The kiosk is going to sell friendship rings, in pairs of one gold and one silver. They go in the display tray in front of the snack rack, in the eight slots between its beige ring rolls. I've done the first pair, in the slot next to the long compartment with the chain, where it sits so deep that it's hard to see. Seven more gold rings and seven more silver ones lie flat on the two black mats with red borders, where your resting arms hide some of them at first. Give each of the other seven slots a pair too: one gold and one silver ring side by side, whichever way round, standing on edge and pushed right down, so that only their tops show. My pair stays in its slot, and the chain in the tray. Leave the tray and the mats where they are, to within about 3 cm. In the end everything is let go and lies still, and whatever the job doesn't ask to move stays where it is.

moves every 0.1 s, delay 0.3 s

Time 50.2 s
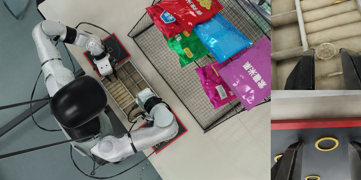C579 R523804275526593474581494559037e523730268 L478797316539567437410514459023e425738346

R499503498 L503502501521515499500
R499502498499500500476 L503502500521515498500
R499502498499500500476 L503501500521515498500
R499502500500500500487 L504501501521515498500
R498502500500500500495 L505501501521515498500
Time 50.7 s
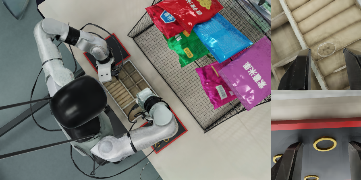C579 R523804275526593474581494559037e523729269 L478797316528582450404522482026e427736347

R498502500500500500495 L504501502521515498500
R499502500500500501495 L504501502522514497500
R499502500500500501505 L504501502522514497500
R499502499 L504500502521515497500
R499502499 L505500503521515497500e520510501
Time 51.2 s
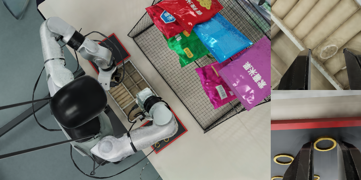C579 R523804275527592473581493559018e523729269 L479797315520593470404524512026e432736348

R499502499 L505500503521514497500e522512500
R499502499 L507499502521514496500
R499502499 L507497503521514495500
R499502499 L506498503521514496500
R499502499 L505498502520514496500
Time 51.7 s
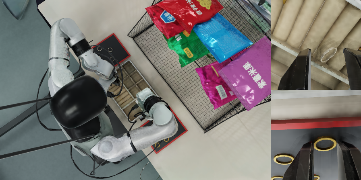C579 R523804275527593473581494559018e523729269 L479798315516599497411516543026e442739348

R499502499 L505498502520514496500
R499502499 L505497502520514496500
R499502499 L505497501513509496500
R499502499 L504497502506504496500
R499502499 L504498502501501497500
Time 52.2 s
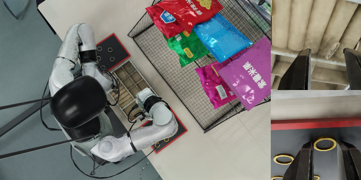C579 R523804275527593473581494559018e523729269 L479798315520595522424501564026e454742345

R499502499 L504498499
R499502499 L504498498
R499502499 L504498498
R499502499 L504498499
R498502499 L503498499
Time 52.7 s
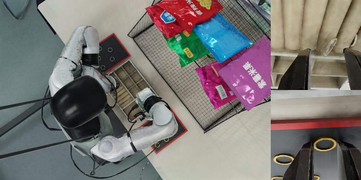C579 R523804275527593473581494559018e523729269 L479798316523593529427497568026e458743344

R499502499 L502499499
R499502499
R499502499
R499502499 L500501502498502501505
R499502499 L498502504497504504505
R499502499 L495503505497503505500
R499502499 L496504503497503505500
